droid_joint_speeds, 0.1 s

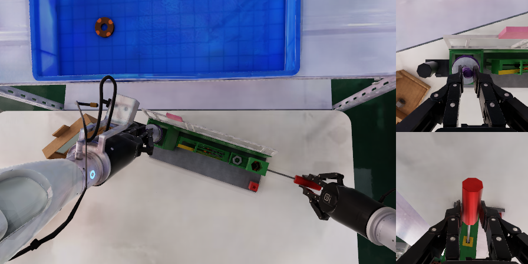R joints 84 -40 -97 77 -87 -34 -146, 420 -207 93, 26 35 -90, -95 26 -18, 22. L joints -102 56 78 -79 113 76 -121, 533 205 230, 35 -9 -93, -25 -97 -1, 12. Camera 470 4 870, 10 11 -99, 5 -99 -11

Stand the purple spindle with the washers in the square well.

[0.00, 0.00, 0.00, 0.00, 0.00, 0.00, 0.00, 1.00, 0.06, 0.01, 0.01, 0.02, 0.04, -0.06, 0.00, 1.00]
